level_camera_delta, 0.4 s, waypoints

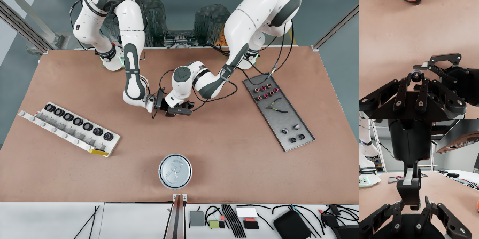R 2 803 356, 96 23 -15, -16 0 -99, 61. L 3 806 357, 0 100 1, -99 0 16, 36. Camera 943, -2 94 33, 100 2 0

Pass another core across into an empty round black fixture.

R499499502499500500499 L501499501499500500464
